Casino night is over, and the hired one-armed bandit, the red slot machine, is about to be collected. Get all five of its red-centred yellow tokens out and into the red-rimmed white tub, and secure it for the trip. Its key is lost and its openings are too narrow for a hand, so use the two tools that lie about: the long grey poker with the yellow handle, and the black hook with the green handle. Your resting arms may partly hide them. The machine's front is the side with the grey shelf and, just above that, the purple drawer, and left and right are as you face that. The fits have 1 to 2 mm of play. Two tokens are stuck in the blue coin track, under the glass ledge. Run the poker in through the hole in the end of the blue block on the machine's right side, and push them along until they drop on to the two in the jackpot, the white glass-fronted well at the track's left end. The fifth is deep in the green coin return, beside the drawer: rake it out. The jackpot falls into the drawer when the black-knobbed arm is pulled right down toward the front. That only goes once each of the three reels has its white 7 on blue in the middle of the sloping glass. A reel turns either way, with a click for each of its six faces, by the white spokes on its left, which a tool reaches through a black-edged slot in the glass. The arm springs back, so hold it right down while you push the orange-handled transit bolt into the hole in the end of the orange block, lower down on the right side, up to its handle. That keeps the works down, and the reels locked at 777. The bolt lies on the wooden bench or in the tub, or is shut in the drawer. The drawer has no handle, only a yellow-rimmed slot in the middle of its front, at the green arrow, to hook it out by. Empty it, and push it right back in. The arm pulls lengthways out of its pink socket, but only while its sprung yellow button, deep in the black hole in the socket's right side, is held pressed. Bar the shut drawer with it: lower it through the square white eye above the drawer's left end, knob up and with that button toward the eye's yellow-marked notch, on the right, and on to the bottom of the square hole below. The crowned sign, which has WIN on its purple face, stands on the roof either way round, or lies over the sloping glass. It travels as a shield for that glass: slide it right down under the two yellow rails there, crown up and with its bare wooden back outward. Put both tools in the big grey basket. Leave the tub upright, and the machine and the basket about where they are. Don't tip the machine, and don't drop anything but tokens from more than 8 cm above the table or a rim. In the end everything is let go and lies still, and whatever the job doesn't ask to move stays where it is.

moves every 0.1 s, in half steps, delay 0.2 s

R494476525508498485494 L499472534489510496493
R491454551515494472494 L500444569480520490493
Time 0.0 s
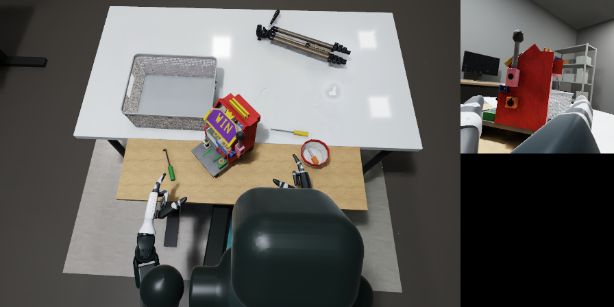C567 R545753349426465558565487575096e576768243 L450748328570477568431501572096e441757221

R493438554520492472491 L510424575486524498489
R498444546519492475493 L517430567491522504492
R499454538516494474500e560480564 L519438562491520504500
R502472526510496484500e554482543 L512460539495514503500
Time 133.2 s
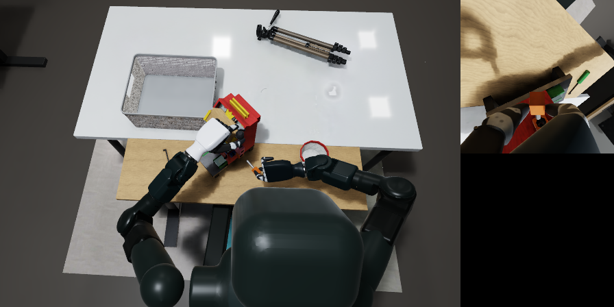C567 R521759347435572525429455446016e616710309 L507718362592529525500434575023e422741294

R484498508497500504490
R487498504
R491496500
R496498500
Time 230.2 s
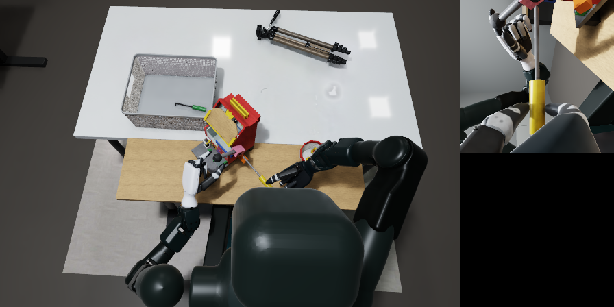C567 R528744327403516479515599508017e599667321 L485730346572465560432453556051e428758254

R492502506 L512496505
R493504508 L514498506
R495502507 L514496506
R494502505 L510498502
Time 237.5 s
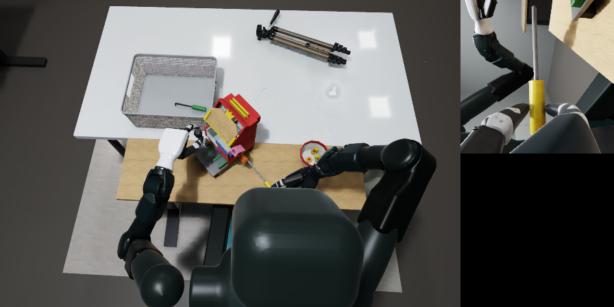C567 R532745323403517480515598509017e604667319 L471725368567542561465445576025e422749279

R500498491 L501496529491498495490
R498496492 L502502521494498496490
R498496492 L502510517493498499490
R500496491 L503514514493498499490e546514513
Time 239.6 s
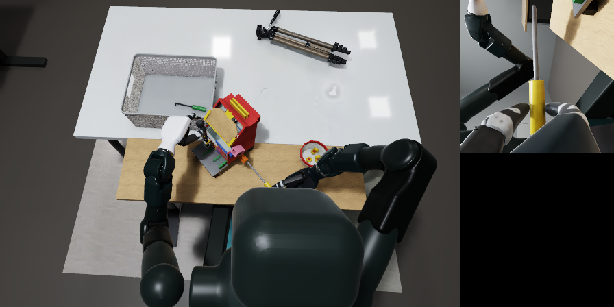C567 R532745321403516479515599508017e604667319 L472727377568548555464456582025e436750290

hold
L501508506493498499490
L503514510489498496490
L504512509489498496490e537502516
L505508506492500497490e546506513
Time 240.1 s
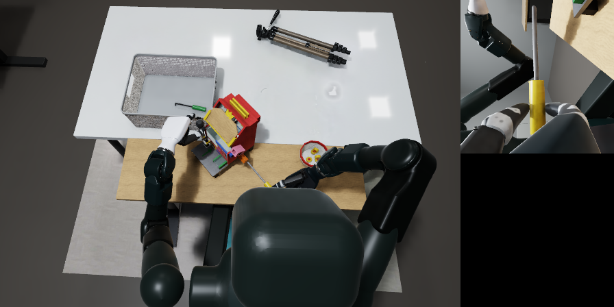C567 R532745321403516479515599508017e604667319 L471728378567550555463458583025e437750290

L509504505
L504508505498500496490
L502514504
L501510502e524506499
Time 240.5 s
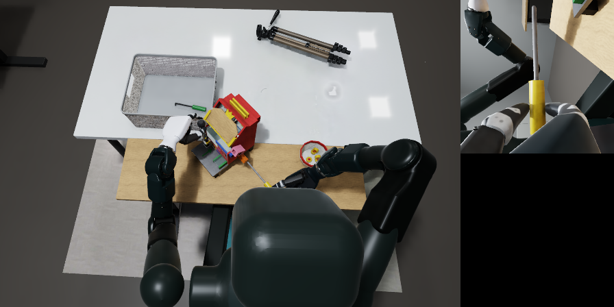C567 R532745321403516479515599508017e604667319 L472730378568551552463463585025e442751292

L500504500e522504500
hold
hold
hold
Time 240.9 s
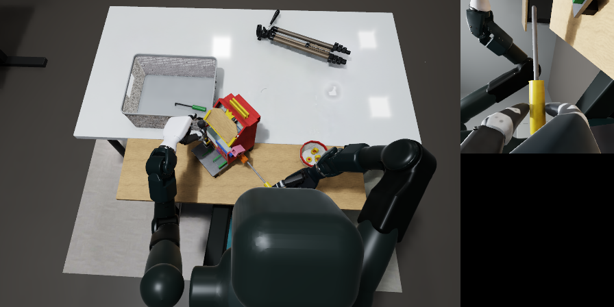C567 R532745321403516479515599508017e604667319 L472731379568551552463463585025e445752292

hold
L500506500
L502508499
L502512499
L501514497
L500514500e519508493
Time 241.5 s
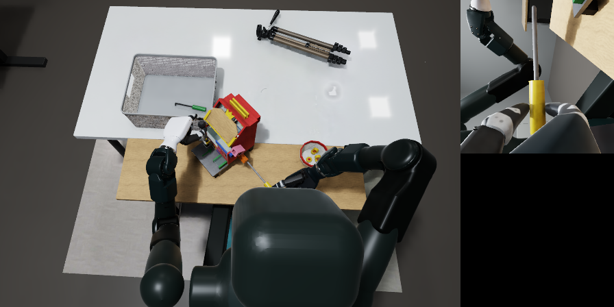C567 R532745321403516479515599508017e604667319 L473732379568551552463463585025e446752291

L500514500e522508494
L500510500
L500508500
L500506500
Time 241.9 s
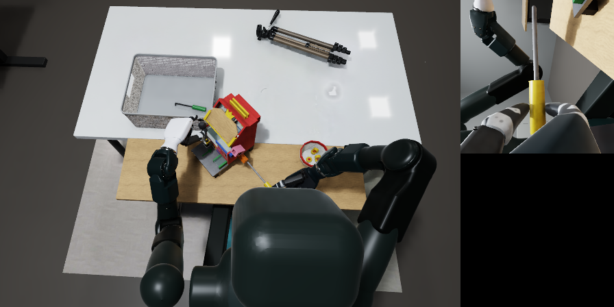C567 R532745321403516479515599508017e604667319 L473734379568551552463463585025e448753290

L500506500
L500506500
L499506498
L499506498
L500504500
L500504500
L499504498
L500504500
L500504500
L499504498
L499506498
L498506496
L498510496
L498514496
L498516496
L498518496
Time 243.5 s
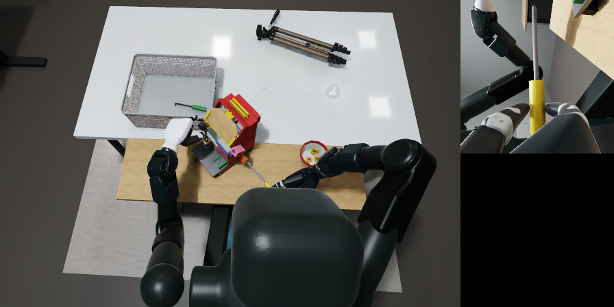C567 R532745321403516479515599508017e604667319 L473734379568551553463462585025e448753290

L499514498
L499508498
L499504498
L500504500
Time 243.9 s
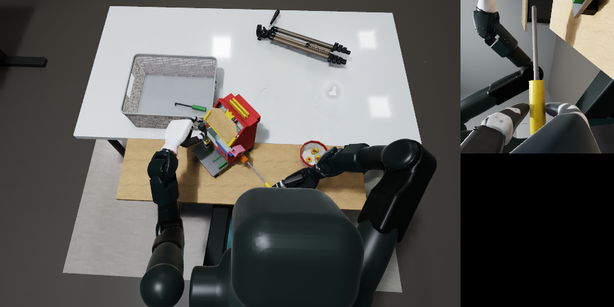C567 R532745321403516479515599508017e604667319 L472736379568551553463463585025e448754289

L499504498
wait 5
L500508500
L503514501498500501490
L503518501
L504516503496500502490
L504518503
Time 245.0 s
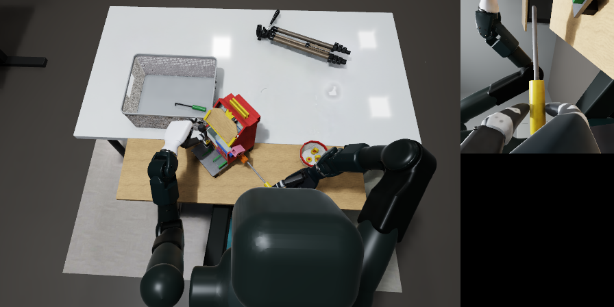C567 R532745321403516479515599508017e604667319 L472738378568552552462464585025e448754288

L504514503
L504510503
L505510502499500503490
L505512502
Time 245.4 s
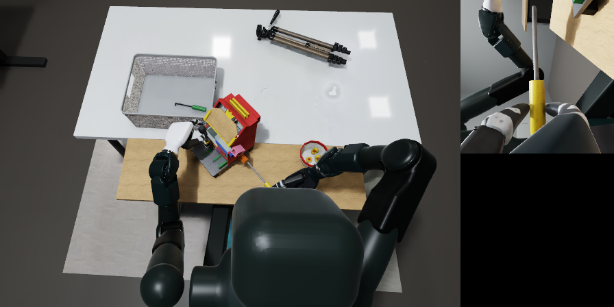C567 R532745321403516479515599508017e604667319 L472741379568553551462465586025e449755287

L504510503
L504506503
hold
L504496503
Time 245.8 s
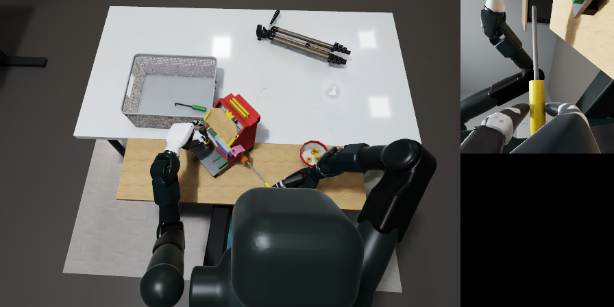C567 R532745321403516479515599508017e604667319 L472743379567554551463465586025e449755287

L503496501
L503496501
L504498503
L504498503
L503496501
L503496501
L504496503
L504498503
L504498503
L503496501
L504500503
L506504504
L506508504
L504508503
L504510503
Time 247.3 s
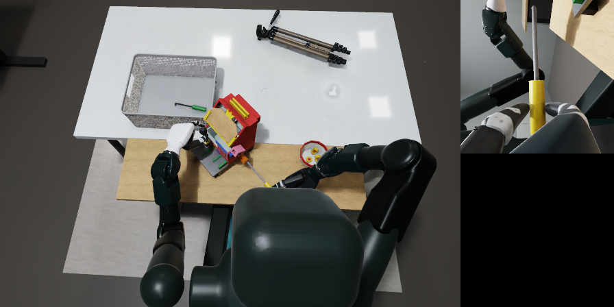C567 R532745321403516479515599508017e604667319 L473744379567554551463465586025e449756286

L504512503
L503510501
hold
hold
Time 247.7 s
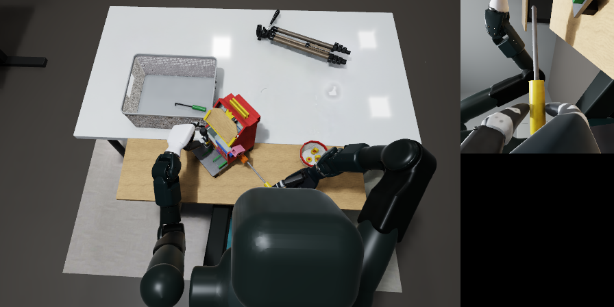C567 R532745321403516479515599508017e604667319 L473747379567554551463465586025e449756285

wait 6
L501498502500500500518
L501498502500500500518
L500500500498500501511
L500500500500500500505
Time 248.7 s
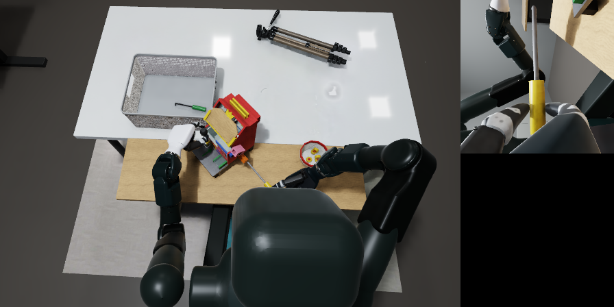C567 R532745321403516479515599508017e604667319 L473747379567554551463465586027e450756285

hold
hold
L479486484
L460474468
L469462455509500505500
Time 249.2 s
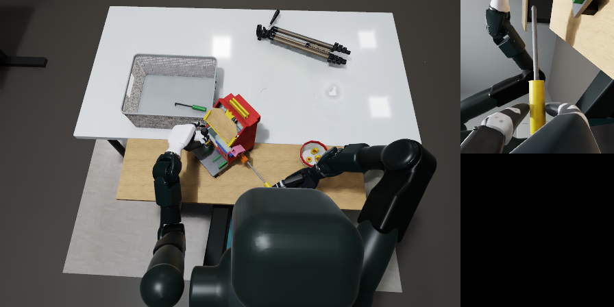C567 R532745321403516479515599508017e604667319 L473747379567554551463465586031e450756285

L490458447517502507500
L507468450516504506500
R503494505495508507490 L521472452517506507500
R503488510489514514490 L535470449521508507500
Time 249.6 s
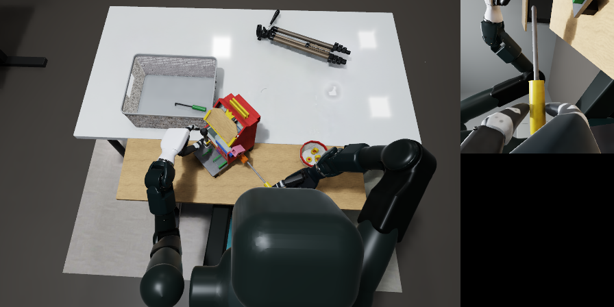C567 R532745321403516479515599508017e604667318 L469738371566551555465457583031e446758280

R506490513486518516490 L543466446523510507500
R509492514487520515490 L542470444521510507505
R509492514487520515490 L543470446521510507505
R509490514487520515490 L545470447521510507500
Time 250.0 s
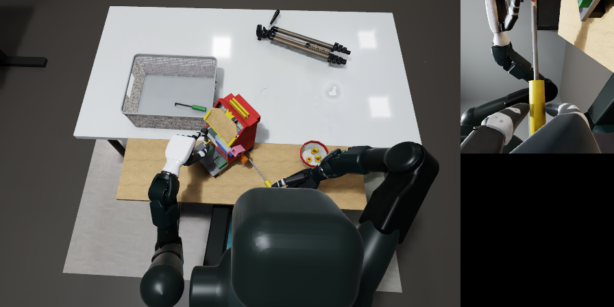C567 R532742323401507486507600500017e607669317 L476732361567547558473443578031e448760274

R506496508491514509490 L526484467512506505500
R506494508491514509490 L531486467513508505500
R504488513488518512490 L540480458519510506500
R504488513487518515490 L551476449521512506500
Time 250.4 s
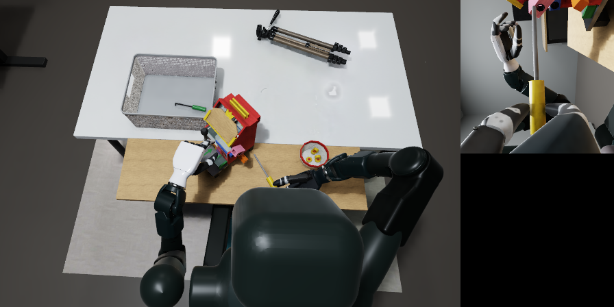C567 R533740325400498498498600492017e611672316 L483727353568542560480432571032e451762268

R504488513487520515490 L552480450521514506500e491504467
R505486515487522515490 L557484452521514506500e482502469
R504486513486520513490 L551492455520514508500
R503482516486520513490 L554494456519514506505
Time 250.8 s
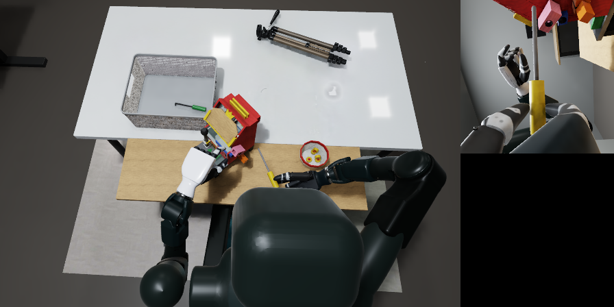C567 R533737328401489511487598485017e614675314 L493722345572535560488421560032e452763262

R499476521486520516490 L558496459521516506505
R498476519487518515490 L553496463520514504500e480500481
R493470523486518513490 L553504467520512504500e470498484
R491462527486520513490 L554510469521514506500
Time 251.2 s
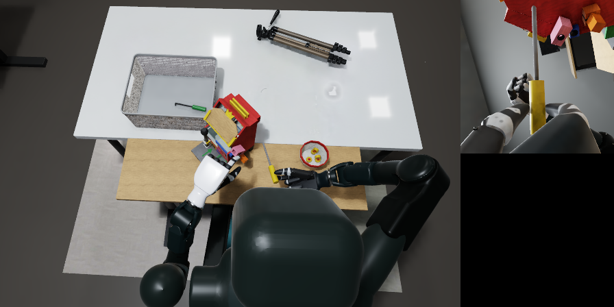C567 R532732332405481526475594478017e617677312 L504719337576529558497412547033e452764257

R489462523490516512490 L549512474515512504500
R493476512495508507490 L529510486508508503500
R496488506 L524508490507506501500e467494509
R499496503 L523506493512504501500e459492516
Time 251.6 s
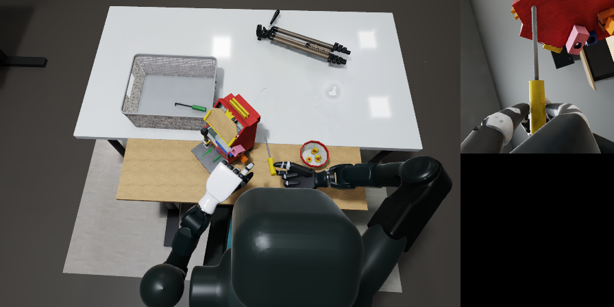C567 R531726337411476539464589473017e618677311 L514719332580523556503406535033e449764255

L526510490511506504500
L521508492508504503500
L513506496507502501500e479494512
L513504496505502502500e477494516
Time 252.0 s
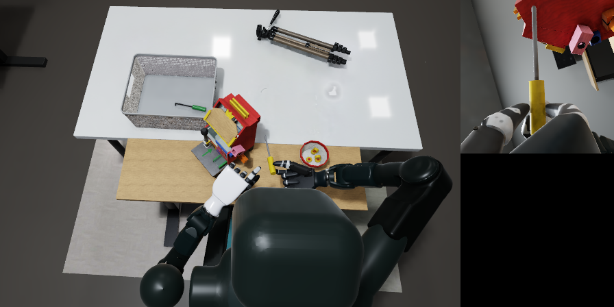C567 R530725337412475540463589473017e618676311 L518720331581519555504404528033e446763256

L512506497506504504500
L512502497507504501500
L508504498
L504504500
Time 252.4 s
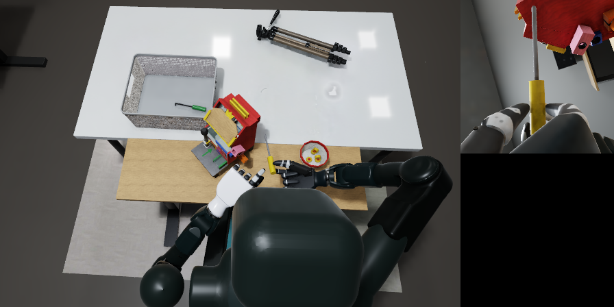C567 R530725337412475540463589473017e618676311 L521721329583517554505403523033e444763258

Le490498507
Le490496507
hold
hold
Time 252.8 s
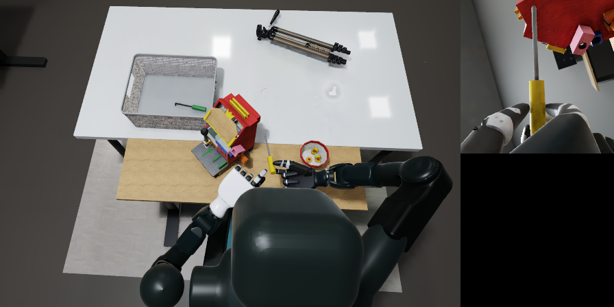C567 R530725337412475540463589473017e618676311 L523721329583517553505403523033e444763258

hold
hold
hold
hold
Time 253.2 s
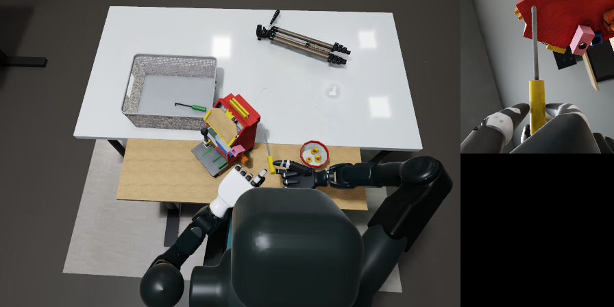C567 R530725337412475540463589473017e618676311 L522721329583517553505403522034e443762259

L512506505
L520510510
L522508509
L520504508
L517502507e508500516
L517502507e506498517
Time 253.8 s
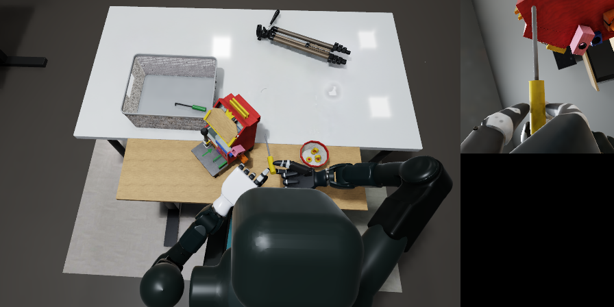C567 R530725337412475540463589473017e618676311 L525723331583517554506403522034e445763260

L512500503
L512500505
L512500507
L515500508
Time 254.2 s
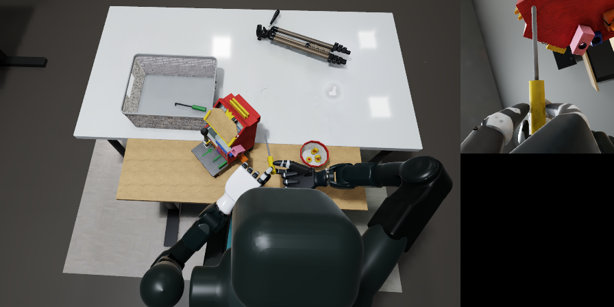C567 R530725337412475540463589473017e618676311 L528724332583517554506403522034e446763262

L512500505
L505498502
hold
L502498499499502498463
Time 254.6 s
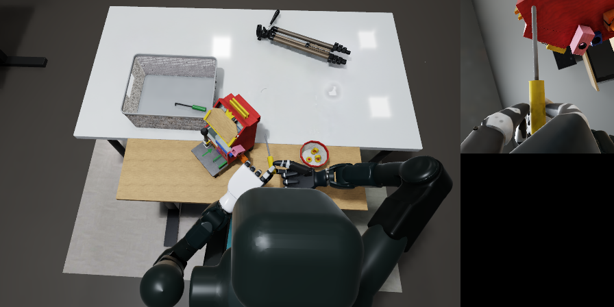C567 R530725337412475540463589473017e618676311 L530725334583517554506403522034e448763263

L502498499499502498463
L502498499500500500486
L502498499500502500486
L502500499499502498486
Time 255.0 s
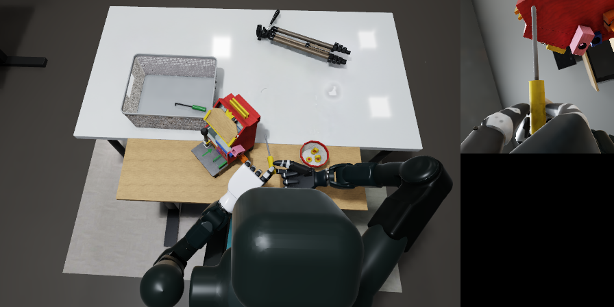C567 R530725337412475540463589473017e618676311 L530724334583517553506403522019e448763263

hold
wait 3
R500500500499500498525
R500500500499500498525
R500500500500500500515
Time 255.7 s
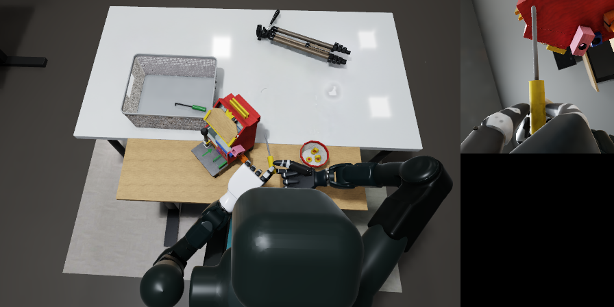C567 R530725337412475540463589474018e618676311 L530724334583517553506403522019e448763264

R500502500500500500506
hold
hold
hold
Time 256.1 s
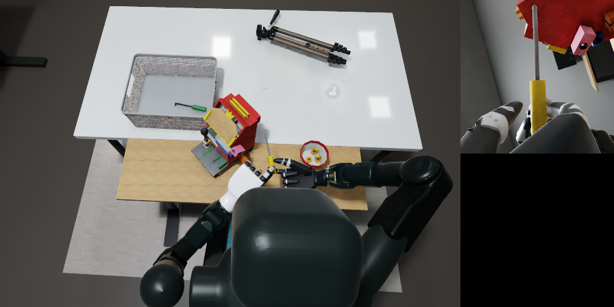C567 R530725337412475540463589474031e618676311 L530724334583517553505403522019e448763264

R520508490
R537512484
R543512483
R531510490
R525508492
R524508490
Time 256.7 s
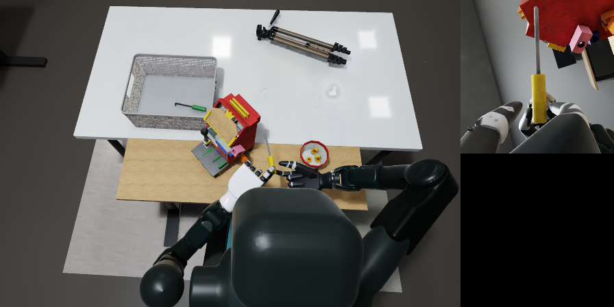C567 R535725335412475539463589474032e620676309 L530724334583517553505403522019e448763264

R524510490
R521508492
R519508493
R518508491
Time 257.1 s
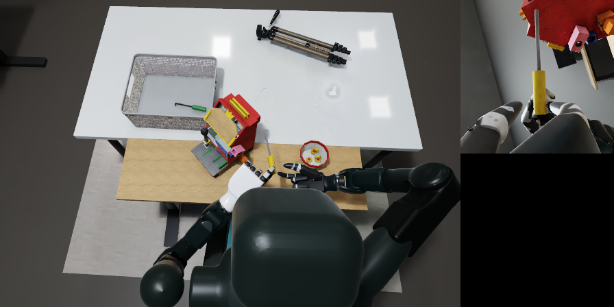C567 R538726334412475539463589474032e622676307 L530724334583517553505403522019e448763264

R518508491
R516506492
R512506497
R508504498
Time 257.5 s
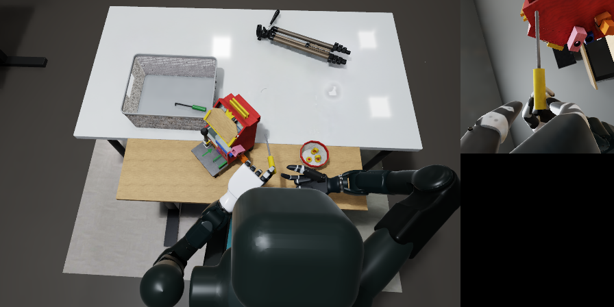C567 R541727332412475539463589474032e624676305 L530724334583517553505403522018e448763264

R505504497
R503504496
R503504496
R503504496
R503504496
R504504498
R502504499
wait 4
R514502487500500500510 L501470502502502499490
R526500476500500500510 L503440505505504497490
R536500474500502500507 L504416507508506494490
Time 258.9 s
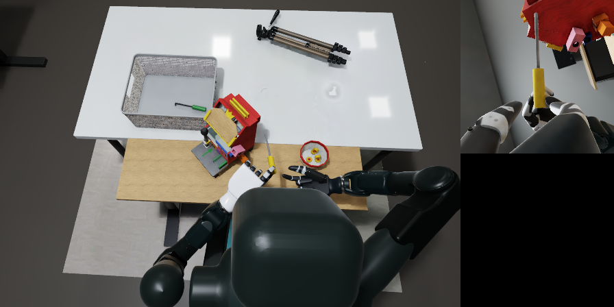C567 R542727332412475539463589474033e625676304 L530724334583517553505403523018e448762265

R526498485 L503442505506504495490
R526500485500504500511 L500444509507500496490
R530498479500502500511 L496438515504496498490
R536498474498502501507 L494418519507496496490
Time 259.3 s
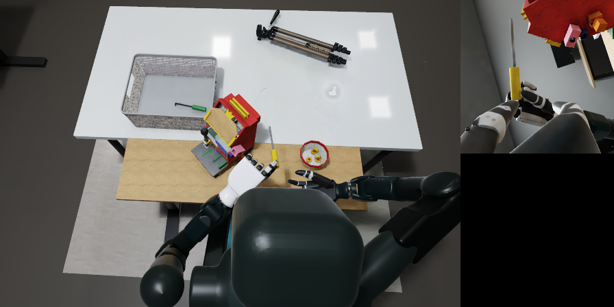C567 R547728327411475539463589474041e628676300 L531713335585513551503402519018e450761272

R524498486 L496440511507498496490
R525500483500502500511 L490446520505492497490
R528498475500500500510 L484444530502486499490
R536500474498502501506 L479426535505484496490
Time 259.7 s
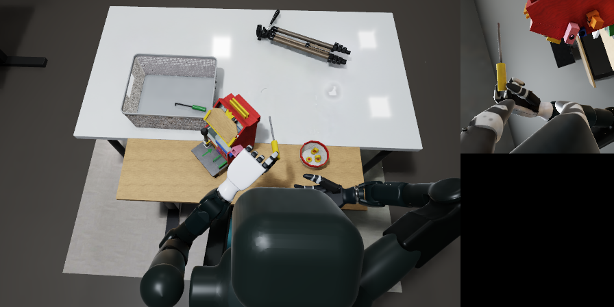C567 R552727323412475539463589474048e632675296 L530702337584511553503401517018e453758281

R523498484e522502467 L487446520507490496490
R512500497e514504478 L482454527504486498490
R507502501 L469458542499478498490
R504504498 L466446545501476497490
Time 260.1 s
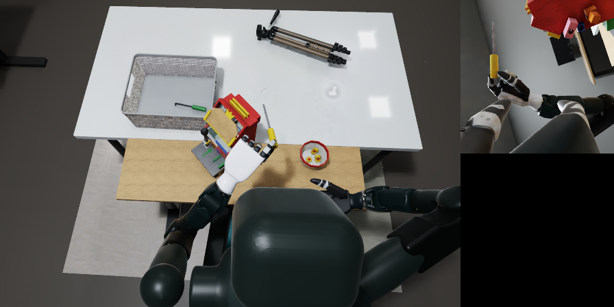C567 R556727319412474539463589474053e634675291 L527693342579510560501401516018e457755288

L464452544499474498490
L459458549498472496490
L465466542498478496490
L461476543496476495490
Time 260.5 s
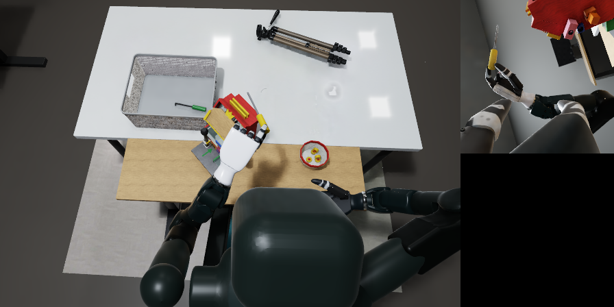C567 R557727319412475540462589473053e635675290 L521686350569512571499402517018e460752294

L454484551494472496490e526486516
L462488545494476496490
L459494544493478495490
L453500550490476494490
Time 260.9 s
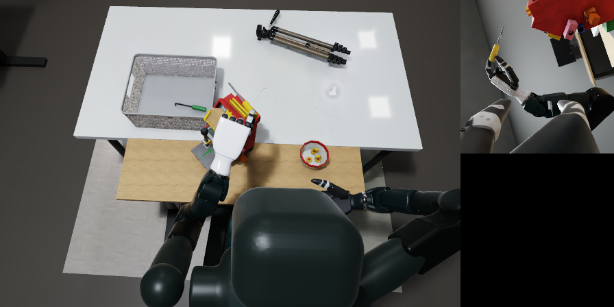C567 R557727319412475540462589474053e635675290 L512682360554513583492402520018e465749299

L452502548491476495490
L453504545489478496490
L449508547488478493490
L447510550488476493490
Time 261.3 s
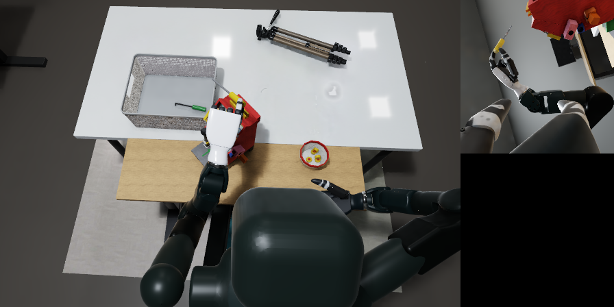C567 R557727319412475540462589474053e635675290 L503682369541517590487404524018e468747301

L446514549486478494490
L445518547486482494490
L441518549487480491490
L459512531491486495490e513494505
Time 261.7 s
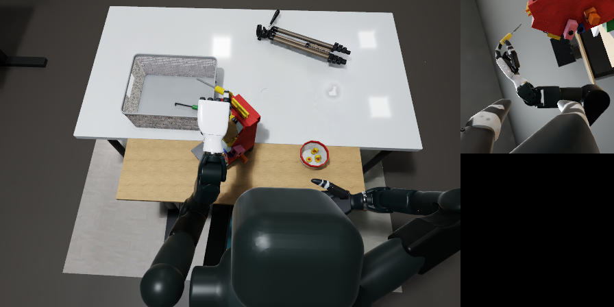C567 R557727319412475540462589474053e635675290 L494685378528524593479407530018e469745304

L462514527489488496490e513492505
L455520535486488494490
L443526543483486493490
L460514528490490494490
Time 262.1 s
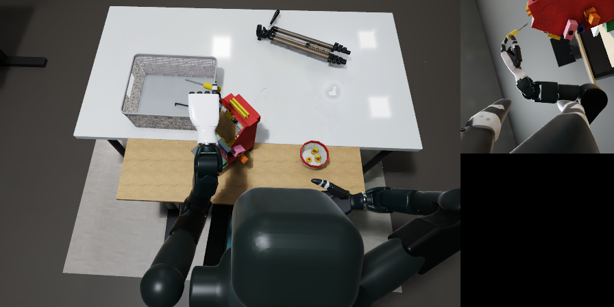C567 R557727319412475540462589474053e635675290 L485688385520530593473410535018e470743305

L460516528490492494490
L454526534485490492490
L437532540480488492490e497484517
L459516526488492495490e505488511
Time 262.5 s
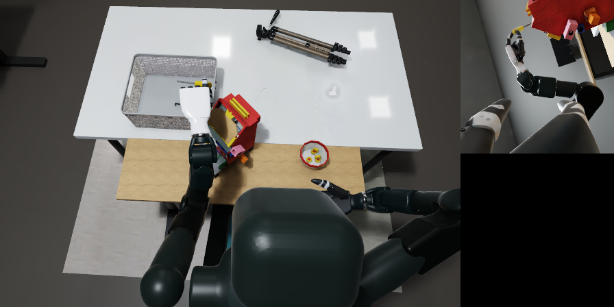C567 R557727319412475540462589474053e635675290 L478693391516538591467415541018e469741307

L463518525488494493490
L459528529482496491490
L441534535480494490490
L454518525488494495490
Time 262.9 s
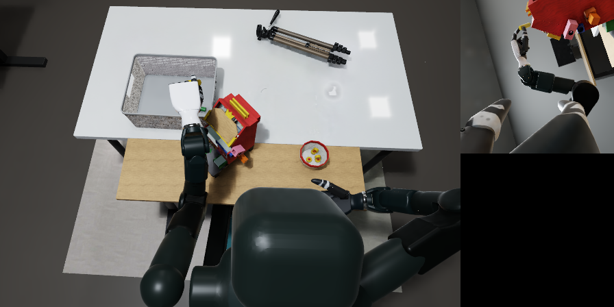C567 R557727319412475540462589474053e635675290 L469698397514546587461422548018e468739310

L458520523487496495490
L453530527481498494490
L437536531478498491490
L454520520486498494490
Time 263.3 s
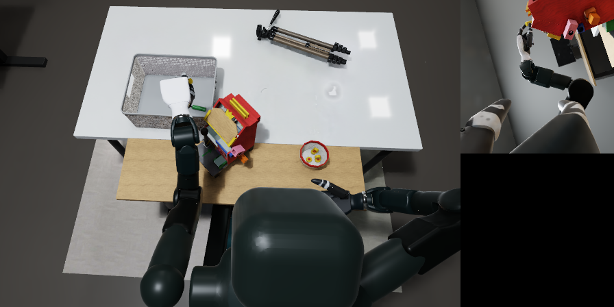C567 R557727319412475540462589474053e635675290 L461704403514555582456429555018e464735313

L453520518484498494490e479478517
L455528522480502492490
L448530525480502492490
L457518517487498495490
